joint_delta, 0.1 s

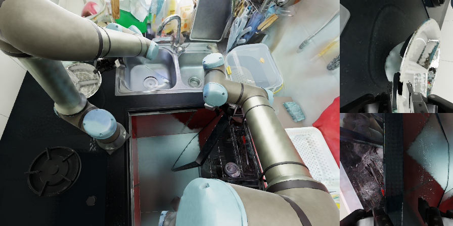R joints 120 -74 99 -100 -120 30, 436 -51 694, 5 -55 -84, -7 83 -55, 52. L joints 104 -83 124 -85 -63 -74, 177 613 629, -74 29 -61, -61 10 79, 24. Camera -2 2 1373, 35 19 -92, 68 -73 10

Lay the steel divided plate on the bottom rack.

R507548421589535620499 L503501504494502502498
